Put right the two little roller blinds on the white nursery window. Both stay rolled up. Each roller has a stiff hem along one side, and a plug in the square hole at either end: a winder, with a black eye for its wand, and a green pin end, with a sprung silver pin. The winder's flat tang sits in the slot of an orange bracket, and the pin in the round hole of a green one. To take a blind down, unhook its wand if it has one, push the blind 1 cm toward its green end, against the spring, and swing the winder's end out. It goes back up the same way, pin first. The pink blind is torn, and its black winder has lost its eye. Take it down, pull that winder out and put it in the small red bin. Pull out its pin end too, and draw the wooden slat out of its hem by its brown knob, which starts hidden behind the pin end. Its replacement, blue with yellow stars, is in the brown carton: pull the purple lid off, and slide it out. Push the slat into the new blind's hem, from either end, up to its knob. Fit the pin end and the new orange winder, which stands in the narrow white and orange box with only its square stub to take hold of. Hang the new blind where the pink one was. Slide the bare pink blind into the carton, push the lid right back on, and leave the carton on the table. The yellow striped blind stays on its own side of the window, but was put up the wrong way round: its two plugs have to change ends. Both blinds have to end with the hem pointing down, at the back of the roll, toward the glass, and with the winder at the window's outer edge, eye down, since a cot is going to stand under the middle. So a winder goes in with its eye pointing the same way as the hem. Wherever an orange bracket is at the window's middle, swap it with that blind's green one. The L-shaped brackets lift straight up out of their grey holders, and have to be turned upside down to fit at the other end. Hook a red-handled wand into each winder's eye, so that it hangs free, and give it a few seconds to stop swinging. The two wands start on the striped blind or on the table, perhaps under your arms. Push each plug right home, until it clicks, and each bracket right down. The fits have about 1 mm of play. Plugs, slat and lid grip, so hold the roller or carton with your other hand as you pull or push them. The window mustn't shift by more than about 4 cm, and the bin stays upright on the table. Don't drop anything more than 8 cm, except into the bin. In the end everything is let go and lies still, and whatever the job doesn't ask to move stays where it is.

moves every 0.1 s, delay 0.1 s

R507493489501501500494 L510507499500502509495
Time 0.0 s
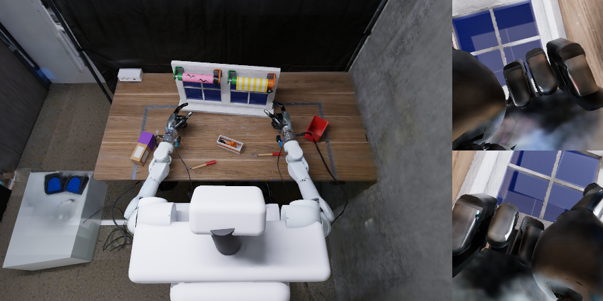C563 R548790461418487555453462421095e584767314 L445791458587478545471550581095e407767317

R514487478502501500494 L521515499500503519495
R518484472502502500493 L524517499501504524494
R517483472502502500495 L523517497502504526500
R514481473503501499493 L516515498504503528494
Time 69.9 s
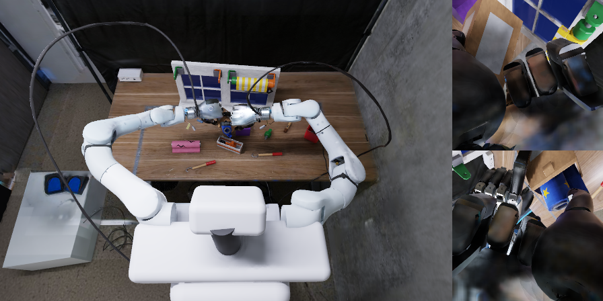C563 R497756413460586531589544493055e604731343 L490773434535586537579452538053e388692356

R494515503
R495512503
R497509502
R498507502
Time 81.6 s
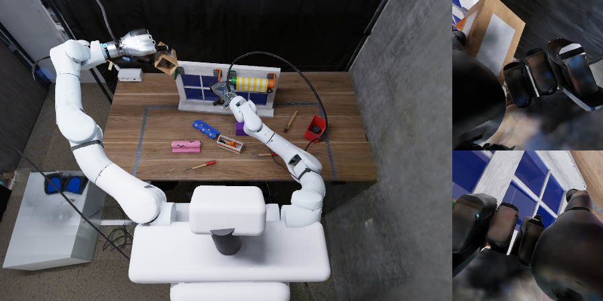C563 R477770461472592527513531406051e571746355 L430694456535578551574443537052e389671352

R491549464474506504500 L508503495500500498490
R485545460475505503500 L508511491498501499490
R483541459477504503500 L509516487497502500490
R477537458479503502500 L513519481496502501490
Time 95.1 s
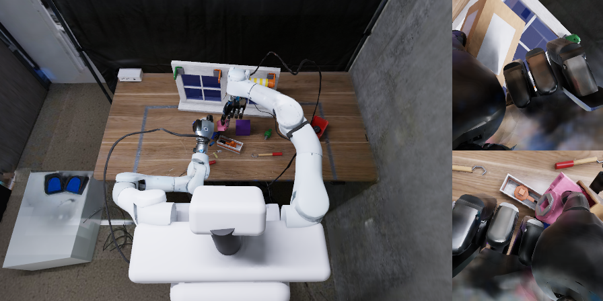C563 R492778430468570437456430444040e548690375 L469785432483573566492432573051e397749338

hold
R500500500500500500491
R501500500500500500490
hold
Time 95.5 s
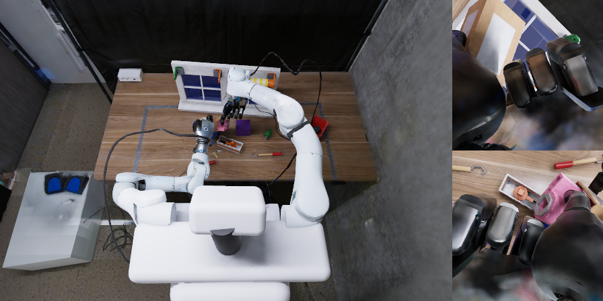C563 R491778430467570437457429444043e549690375 L469784432483573566492432573051e397749338

hold
hold
hold
R501499499500500500514
R502499498500500500514
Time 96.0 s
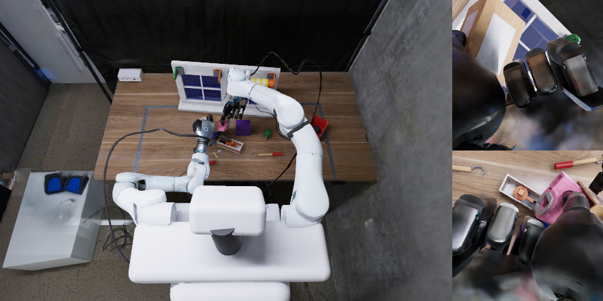C563 R491778430468570437457429444043e549690375 L469784432483573566492432573051e397749338

R504491508500501500507
R506482518 Le500511485
R510478524 Le500513482
R512478523 L497500501
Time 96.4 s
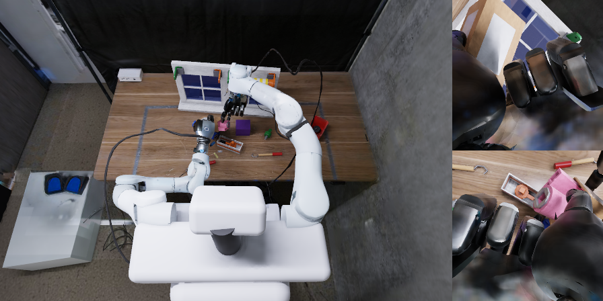C563 R493774433467569436457429445051e547689375 L470785432483573566493432573051e397751335

R514494506499499499505 L489502502499499499490
R515508490497499499505 L482509502496499498490e489503480
R510525472496496502507 L479510500495499496490e485502474
R504535463496493505506e541504502 L480507500495500494490
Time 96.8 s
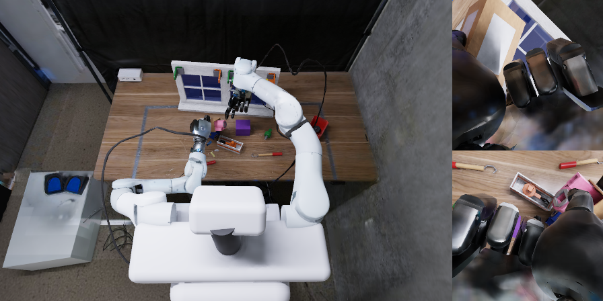C563 R498773434468568435458428445056e550689375 L464787432484576563490435575051e394751331

R490538462499489513508e549514499 L488502499496503492490
R483537468504486519506 L498499498497505491490
R480531484509489524508 L508494497498506489490e489500477
R478525496513492527506 L511491497499506487490e491503476
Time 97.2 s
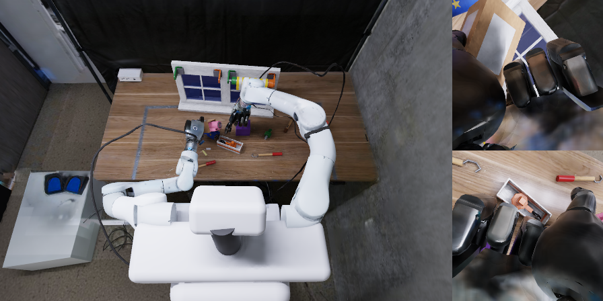C563 R495787423464564432481424438065e570696373 L460790432495582557485443581051e388748326

R491518510517497526508 L508486498501505486490
R504515517519501524506 L504484499502504487490
R523512521522504519508 L499481497502503487490
R536511520523506516506 L494480496502503487490
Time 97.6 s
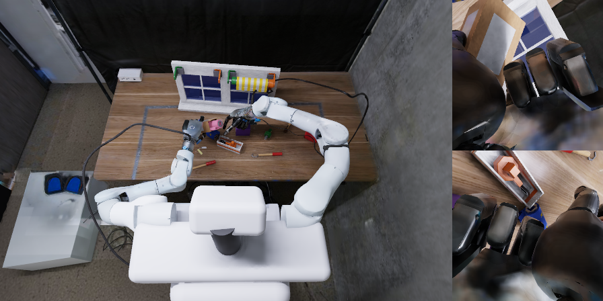C563 R494794430443565450507443418075e591709363 L463788431513582556479447582051e384746319

R547507515524506511506 L489475495504502487490
R553505511524506507500 L486472494506501487490
R554501510523504504500 L484470492507501488490
R555502509522504501500 L482470490507500488490
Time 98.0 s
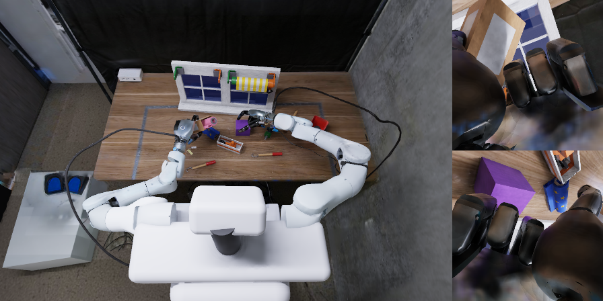C563 R514795438431569480506478403081e607716348 L457781428528577558470449581051e378741312

R545512520517504501500e507517483 L487472488507498489490
R536524528511504501500e491525500 L492475487507497490490
R512527522505503501500 L498483490505499492490e501506480
R494526513 L500489495504500496490e502507484
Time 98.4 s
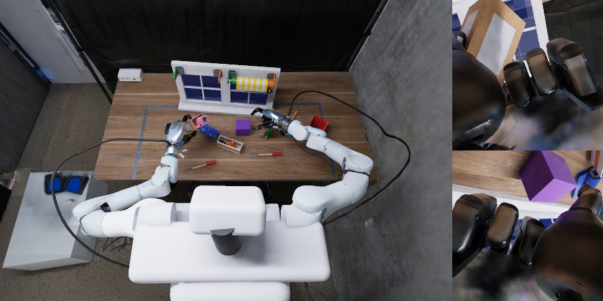C563 R530800446429570499500499400081e609722342 L452774424535568564460449576051e374737305

R489515504 L500491498503500497490
R497505501 L500492499
R503501501 L501493499
L501493499
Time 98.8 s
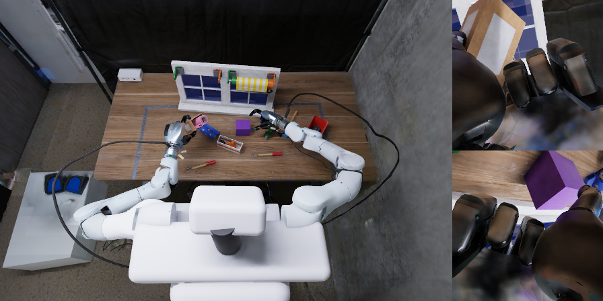C563 R527805448429570500500500400081e605726345 L451773424536567565458449575051e375738302

L502493499
L501495500
L501497500
L500498500
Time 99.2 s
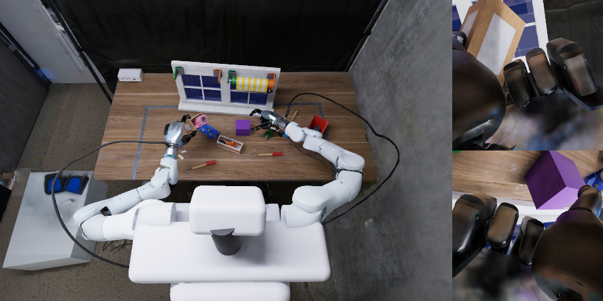C563 R527805448429570500500500400081e605726345 L451772423537565566458448575051e375738302

hold
hold
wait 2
R493508500
R485515500
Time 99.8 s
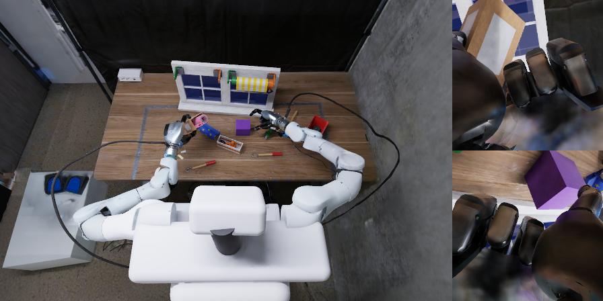C563 R527806449429570500500500400081e605727345 L452771423537565566458448575051e375738301

R480520498
R481520498
R487517498
R491512499
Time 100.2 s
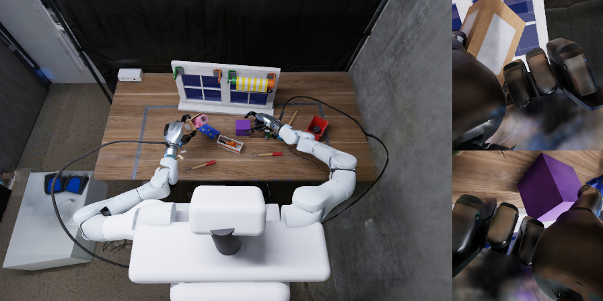C563 R520812448429570500500500400081e600731347 L452771423537565566458448575050e375738301

R495508500
R496506499
R497501500500500499478
R499497501500500499478
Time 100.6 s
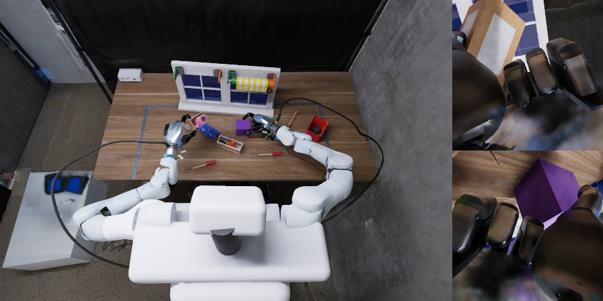C563 R518815448429570500500500400076e599732348 L452771423537565566458448575050e375738301

R498495501500500500468
R499498501500500500477
R499499500500500500481
R499499500500500500481
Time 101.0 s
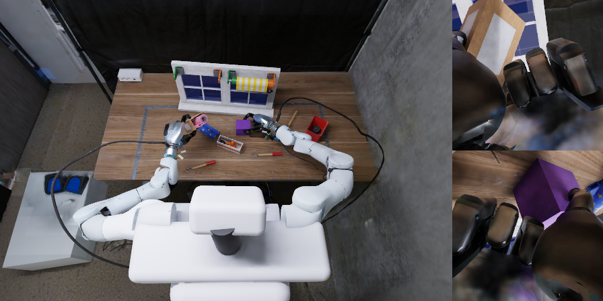C563 R518814449429571501499500400058e599732348 L451771423537565566458448575050e375738301

R499499500500500500481
hold
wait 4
R500487500
R500475500
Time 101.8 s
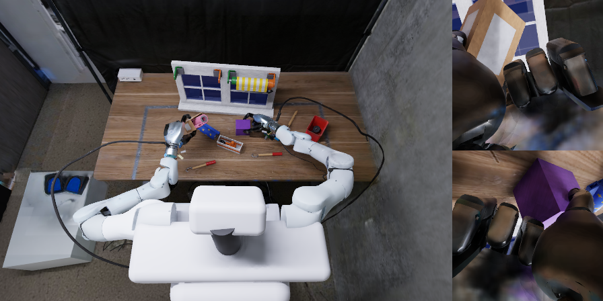C563 R518813448430571500499500400058e600731348 L451771423537565566458448575050e375738301

R499466501
R497466501
R500458499501499503490 L501495507500503500490
R503449497502498506490 L502489515500506499490
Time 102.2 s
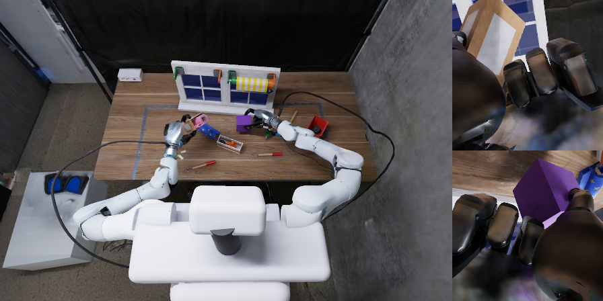C563 R519801448429571500499500400058e605725346 L452771424538565566459448575050e375738302

R494444492505496508490 L502486521500507499490e499497505
R481443485507494510490 L504487523501507499490e502503505
R472444479509493510490 L505492521501506499490
R473445478510493510490 L506496520500506499490
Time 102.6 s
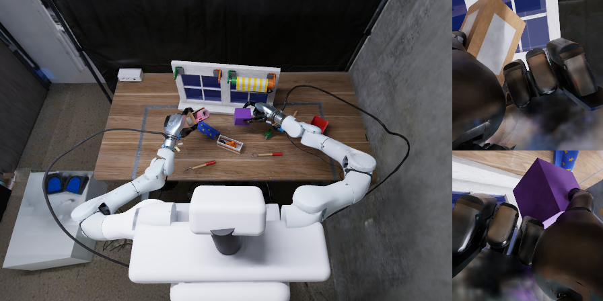C563 R515780444422562501504507400058e611719341 L454767431546564561466449579050e374736304

R476445475512493509490e509499486 L510500517499507500490
R480446474513493508490e509499485 L512504516499508501490
R485448471514494508490 L515508516499509501490e508511513
R488448469516495507490 L516511516498509502490e510512515
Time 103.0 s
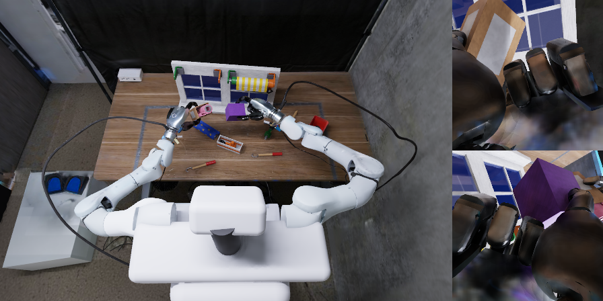C563 R507758434415552504511526404058e615717336 L459767438552565555475449583050e376738310

R490459470516496505490 L522520515496510504490
R490467472517497504490 L528526514496512505490
R486487485511499503490 L531530509496511504490
R481502496506500502490 L530531506496508504490
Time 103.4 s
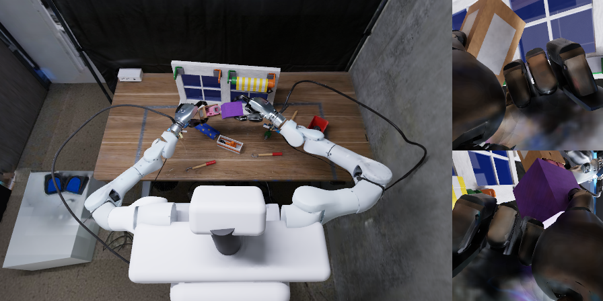C563 R503743424411544511513548413058e618716331 L469775443556570544491452587050e381743317

R481515504 L522522502497505502490
R485520509 L513513500498503501490
R493516507 L505506501
R499507503 L503502500
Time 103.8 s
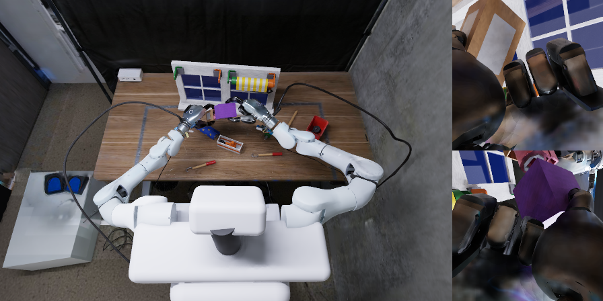C563 R496746426410543513512551415058e614720335 L476782444557573538498455589050e385747322

R501502501 L502501499
L502501499
L502501499
L502501499
hold
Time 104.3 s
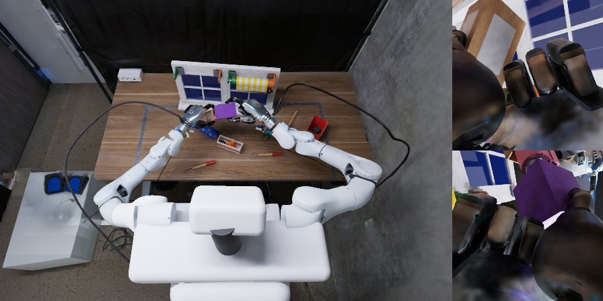C563 R496747426411543513512551415058e614720336 L476782444557573538499455589050e385747322

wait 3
R497506502
R496511505
R496513506
R497512505
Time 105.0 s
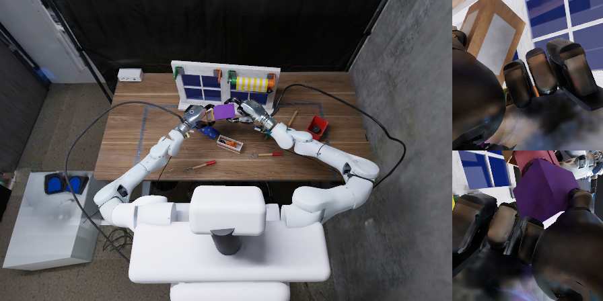C563 R495750427411543513512551415058e613722337 L476783444557573538499455589050e385747322

R497510504
R498506502
R499505502
R499506502500501499490
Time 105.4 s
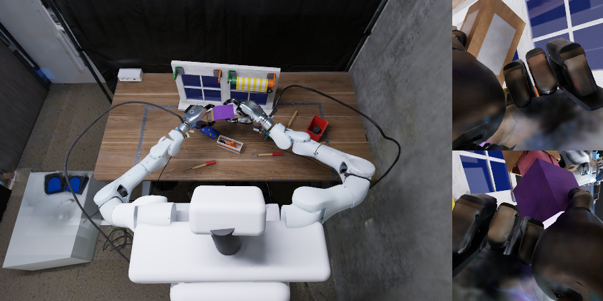C563 R494753429411543513512551415058e611724339 L476783444557573538499455589050e385747322

R498507503
R497507503
R498505502
R500504501
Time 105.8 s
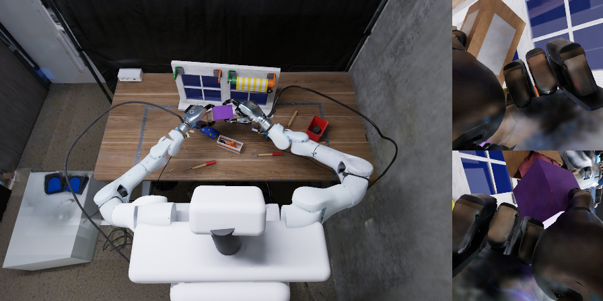C563 R493755430411543514512551415058e610725340 L476783444557573538499455589050e385747322

hold
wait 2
R501501501
R501502501500500501490
R500503501
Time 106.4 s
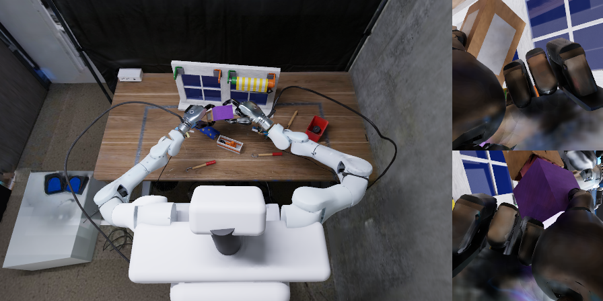C563 R493756430411543514512551415058e609725340 L476783444557573538499455589050e385747322

R499505502
R499504502
R499504502
R498504502
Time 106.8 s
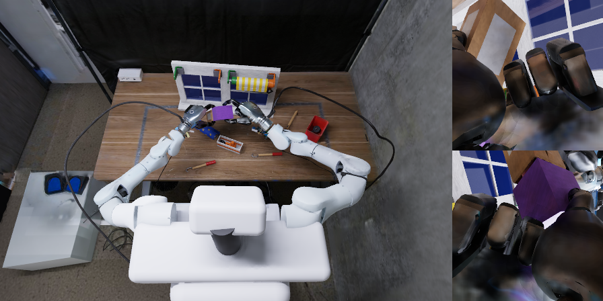C563 R493757431411543514511551415058e608726341 L476783444557573538499455589050e385747322

R498504503
R499505503
R499506502 L502499499
R499507502 L502498499
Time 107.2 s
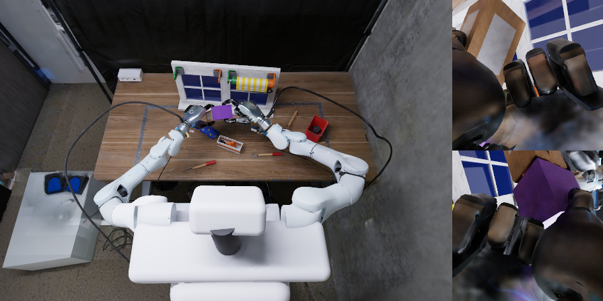C563 R492758432410542514511552415058e607727342 L476783444556574538498455589050e385747322

R499509502 L502498499
R499510503 L503498499
R500511503 L503498499
R500509502 L502497499
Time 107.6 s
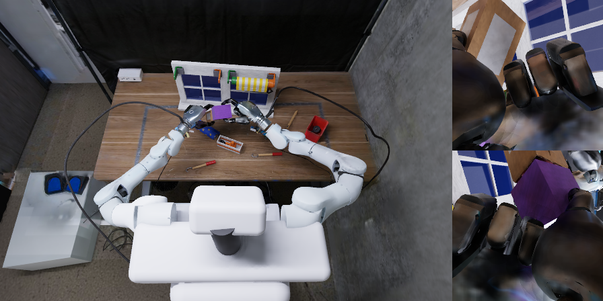C563 R491758432410541514511552415058e606728343 L476784444556574538498455589050e385747322

R501509501 L503497499
R502509501 L503497499
R502509501 L503497499
R502509501 L503497499
R502509501 L503497499
R502509501 L503497499
R502509501 L503497499
R502509501 L503497499
R502509501 L503497499
R502509501 L503497499
R502509501 L503497499
R502509501 L503497499
R504504498 L503497499
R506499496 L503497499
R506495494 L501498500
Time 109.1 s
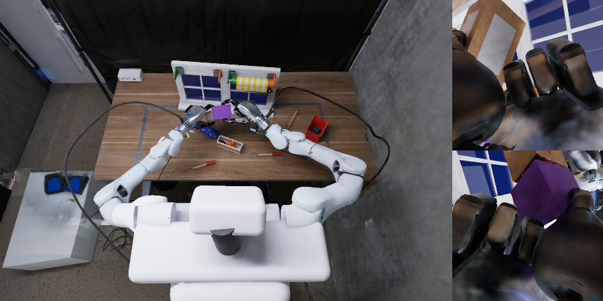C563 R491758432410541514511552415058e606728342 L476783444556574537499455590050e385747322

R506491495
R503493497 L497502502
R501496500 L494504503
R500498501 L494504503
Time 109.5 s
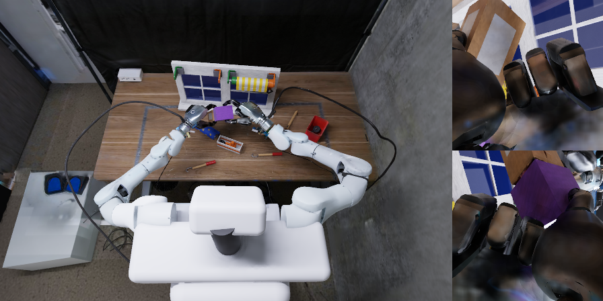C563 R493757430411543514511551415058e609726340 L478782443558573537500454589050e385747323

R501498501 L495504502
R501498501 L496503501
R501498502 L497502501
R501498502 L498502500
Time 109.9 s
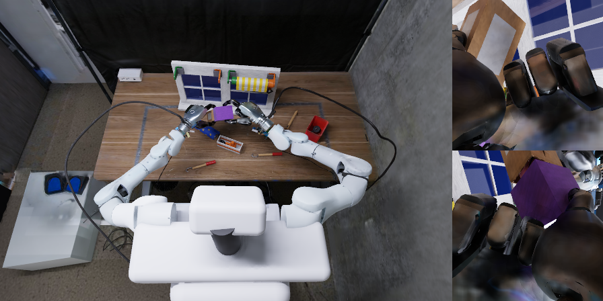C563 R493756430411543514511551415058e609726340 L477782444557573538499455589050e385747322

hold
hold
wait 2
R501501500498497507490
R502502500497495514490
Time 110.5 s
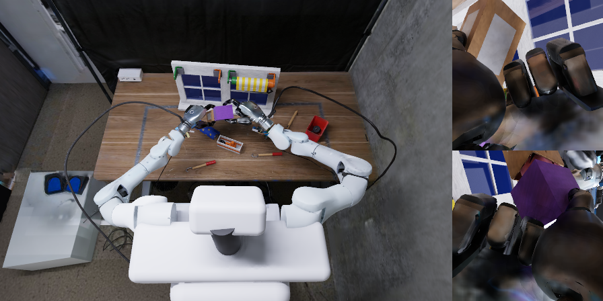C563 R493755430410541513511551415058e609726340 L477783444557573538499455589050e385747322

R503506500498497509490
R502507500
hold
R498501498
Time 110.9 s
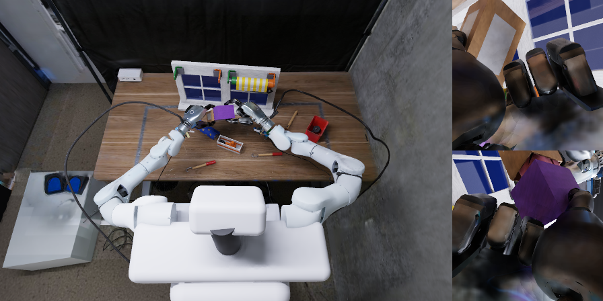C563 R494756430406532509509551414058e605730342 L477783444557573538499455589050e385747322

R498501498
R498501498
R499501499
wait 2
R499502499
R498504499
R498505501
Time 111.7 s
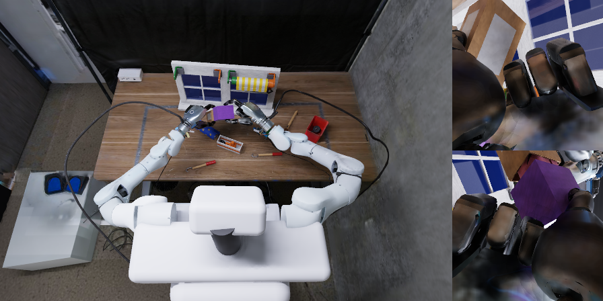C563 R494757430406532509509551414058e605730343 L477783444557573538499455589050e385747322

R499505502
R499504502
R499505502
R498504502
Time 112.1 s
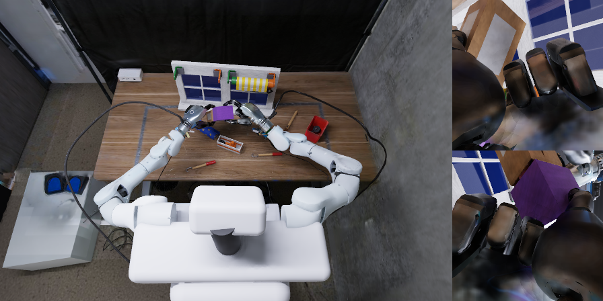C563 R493758431406532509509551414058e604731343 L477783444557573538499455589050e385747322

R499504503
R499505503 L502499500
R499506503 L502498499
R499507503 L503498499
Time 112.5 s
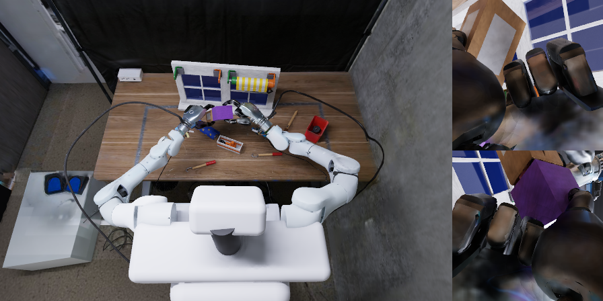C563 R492759432405531509509551414058e603732344 L476783444556574538499455589050e385747322

R499509502 L503497499
R499510502 L504497499
R499511502 L504497499
R499510501 L504497499
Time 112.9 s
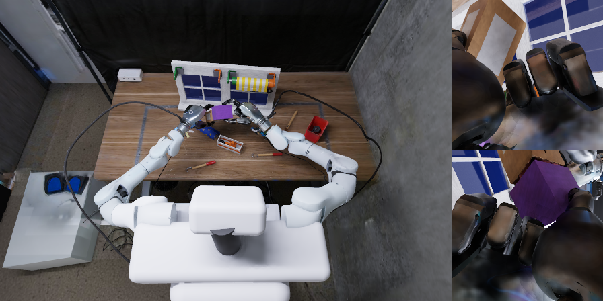C563 R492759433405530509509551415058e601733345 L475784444556574538498456590050e385747322

R500509500 L504497499
R500508500 L504496499
R500508500 L504496499
R500508500 L504497499
R500508500 L504497499
R500508500 L503497499
R500508500 L503497499
R500508500 L503497499
R500509500 L503497499
R500509500 L503497499
R500508500 L503497499
R500508500 L503497499
R502504498 L503497499
R504499495 L503497499
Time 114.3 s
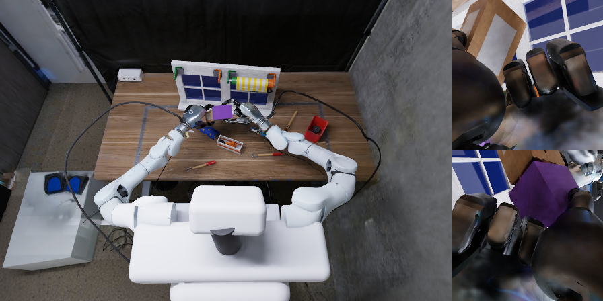C563 R492759433405530509508551415058e601733345 L475784444556574538498455590050e385747322

R505494494 L502497499
R505491494
R503493497 L497502501
R501496499 L495504502
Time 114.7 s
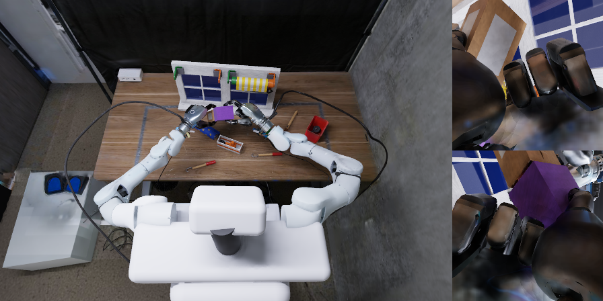C563 R494757430406532509509550414058e605731343 L478782443558573537500454589050e385747322

R501498501 L494505503
R501499502 L495504502
R501499502 L497503501
R501499502 L499502500
